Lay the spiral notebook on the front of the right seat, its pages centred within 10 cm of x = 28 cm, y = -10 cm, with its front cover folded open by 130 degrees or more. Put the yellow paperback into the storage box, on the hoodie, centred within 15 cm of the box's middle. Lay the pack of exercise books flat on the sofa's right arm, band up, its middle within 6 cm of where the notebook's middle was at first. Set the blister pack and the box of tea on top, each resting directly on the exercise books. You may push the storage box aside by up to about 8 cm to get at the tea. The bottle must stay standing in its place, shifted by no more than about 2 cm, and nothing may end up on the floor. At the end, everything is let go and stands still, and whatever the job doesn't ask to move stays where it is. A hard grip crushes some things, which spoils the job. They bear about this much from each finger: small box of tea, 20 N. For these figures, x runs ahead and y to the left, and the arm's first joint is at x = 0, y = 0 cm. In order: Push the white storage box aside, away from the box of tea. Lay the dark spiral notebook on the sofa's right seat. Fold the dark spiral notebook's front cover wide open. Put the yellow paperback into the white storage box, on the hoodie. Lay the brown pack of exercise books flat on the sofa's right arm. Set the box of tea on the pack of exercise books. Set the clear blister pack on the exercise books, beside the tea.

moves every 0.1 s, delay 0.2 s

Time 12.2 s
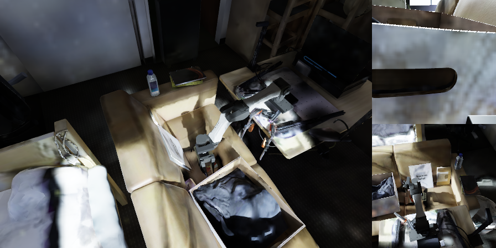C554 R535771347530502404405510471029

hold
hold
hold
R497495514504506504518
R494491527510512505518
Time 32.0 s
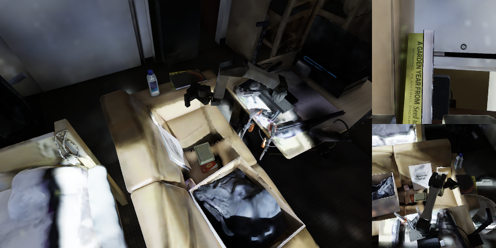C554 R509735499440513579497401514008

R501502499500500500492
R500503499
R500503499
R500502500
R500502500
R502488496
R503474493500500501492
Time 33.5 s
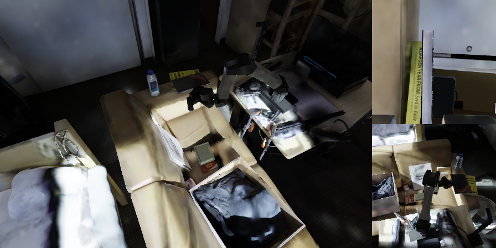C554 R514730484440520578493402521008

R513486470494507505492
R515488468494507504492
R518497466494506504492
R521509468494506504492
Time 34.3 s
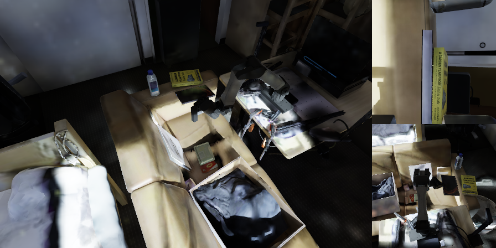C554 R520734463442529576495406533008

R526530495499509505492
R524527492499508506492
R521524491499507508492
R513510494500507509492
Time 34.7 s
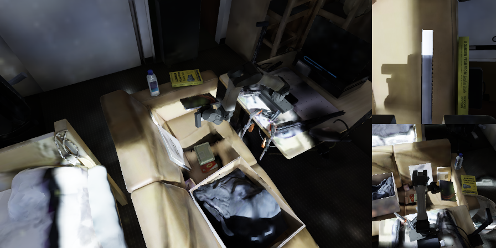C554 R528748460445535576494408538008

R512509494501507509492
R512510493501507510492
R515516491502507510492
R522518489504505509492
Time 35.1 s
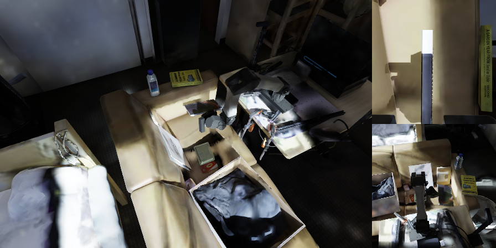C554 R534760457447537576496409542008

R527516490506505509492
R527511491507505510492
R527508491509505511492
R527506491510504512492
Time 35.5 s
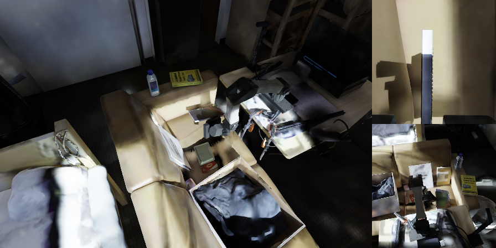C554 R542770454446538575496410543008

R527504491510503512492
R529503489511501511492
R529503487511500511492
R527503484511498510492
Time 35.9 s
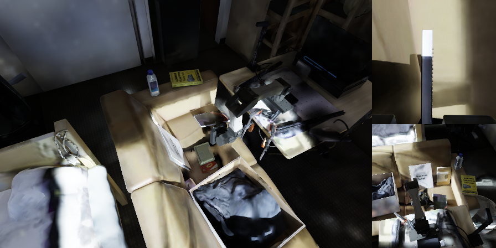C554 R552779450445534576499408540008

R525500485511496510492
R518491493510497508492
R511487495510496507492
R505486493509495507492
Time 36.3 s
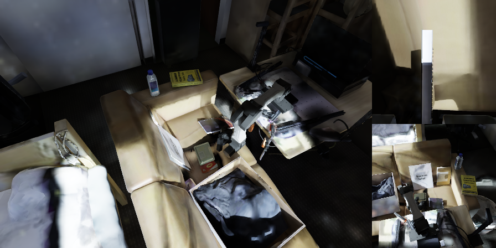C554 R561787443442530576503408538008

R499487493508495507492
R497488489507494507492
R495487489507493506492
R494489489507493506492
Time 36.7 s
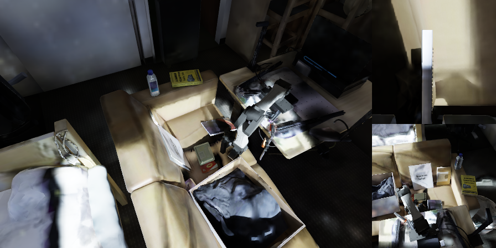C554 R565789441440527576504407536008

R494488490506494505492
R493489490505495505492
R493490489503495505492
R493492488503494505492
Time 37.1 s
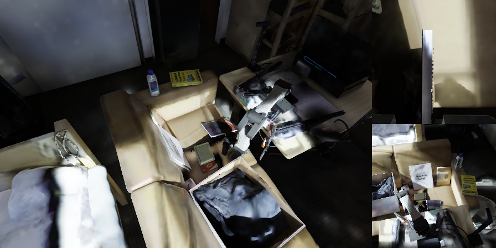C554 R566790440438524574504406534008

R493493486503494505492
R493494486502494505492
R492493487501495506492
R491493487500496506492
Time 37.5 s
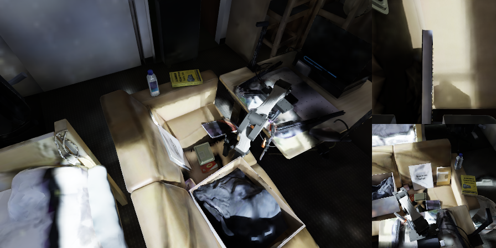C554 R567790439436523574503405532008

R491493489500497506492
R490493489500497505492
R491492490499497505492
R491492490499497505492
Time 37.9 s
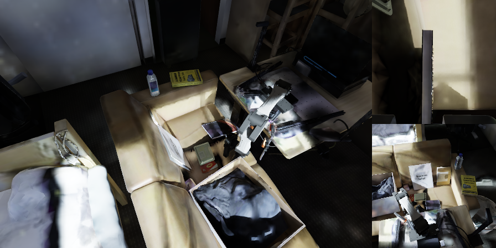C554 R567790438435522573503405531008

R491492490499497505492
R491493491500497505492
R491493492500498504492
R492493494500499503492
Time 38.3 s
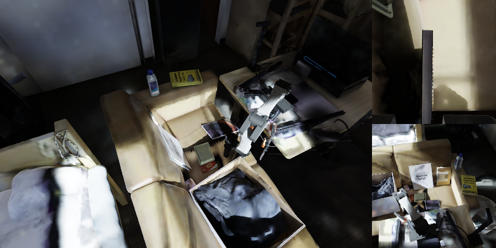C554 R567790437434521572504405532008

R495494497
R497494498
R499496500
R501497502
